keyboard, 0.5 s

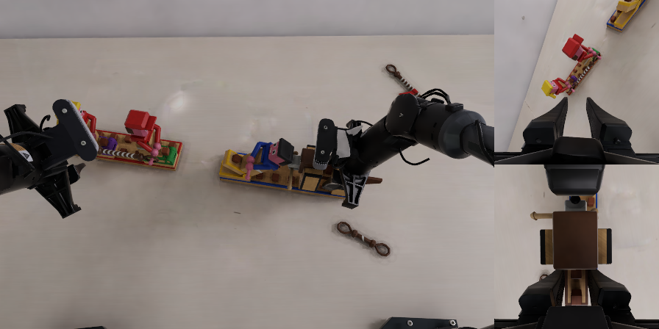R 158 637 314, -34 94 6, 17 0 99, 31. L -274 511 286, 5 82 57, 44 50 -75, 33. Camera 698, 0 88 47, 100 0 0

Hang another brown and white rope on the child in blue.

R> a4 f8 s5 k1 q1 l1 x31
